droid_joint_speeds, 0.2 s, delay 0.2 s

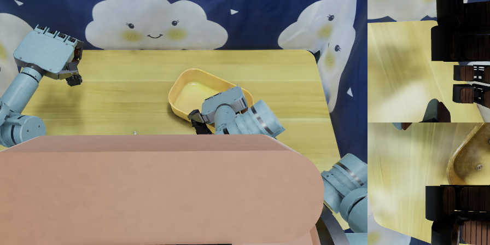R joints 138 -100 -131 -86 -13 95 13, 358 -138 78, -56 -34 -76, -81 43 40, 143, tips -77 -43 123, -125 -203 93, -99 -215 88, -14 -81 62, 5 -92 52. L joints -31 106 -117 120 -13 -88 31, 508 274 167, 2 15 -99, 100 9 4, 21, tips -72 82 101, -70 109 105, -48 122 106, -12 82 60, 8 91 52. Camera 8 -14 846, 44 -2 -90, -1 -100 1

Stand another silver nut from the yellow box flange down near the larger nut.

[-0.04, 0.05, -0.01, -0.11, 0.05, 0.00, -0.05, 0.00, 0.000, 0.000, 0.000, 0.000, 0.000, 0.000, 0.000, 0.000, 0.000, 0.000, 0.000, 0.000, 0.000, 0.000, 0.000, 0.00, 0.00, 0.00, 0.00, 0.00, 0.00, 0.00, 0.85, 0.000, 0.000, 0.000, 0.000, 0.000, 0.000, 0.000, 0.000, 0.000, 0.000, 0.000, 0.000, 0.000, 0.000, 0.000]
